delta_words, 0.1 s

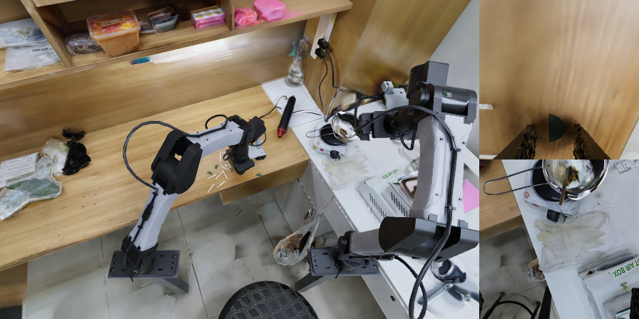R 373 549 442, 1 89 45, 100 -1 1, 94. L 1 844 494, -1 100 0, 49 0 -87, 27. Camera 857, 0 84 54, 100 0 0

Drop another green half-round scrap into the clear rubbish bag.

R right 0 L right 1 down 4 near 1 tipaway 0 close 27
